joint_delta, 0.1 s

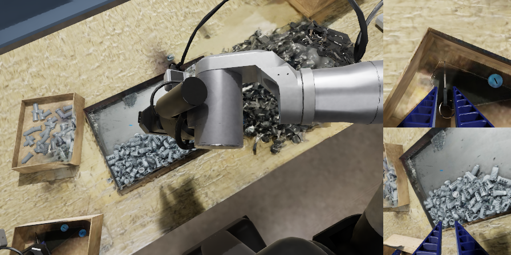R joints 31 -162 -64 -102 -129 47 2, 420 -12 192, 38 27 -88, -43 -79 -43, 19. L joints 7 72 25 -123 71 86 67, 340 415 22, 41 0 -91, -1 -100 0, 23. Camera 235 3 757, 25 -15 -96, -50 -87 1

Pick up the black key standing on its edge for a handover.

R500500500500500500500498 L499501498500500500500503
